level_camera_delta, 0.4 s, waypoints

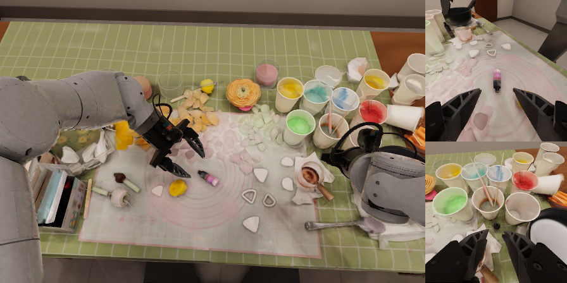R 322 651 273, 14 81 57, 97 -1 -23, 32. L -50 704 273, 63 67 -40, -54 0 -84, 61. Camera 748, 0 90 44, 100 0 0

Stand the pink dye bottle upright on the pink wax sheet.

R500500500500500500501 L512516491499502500480
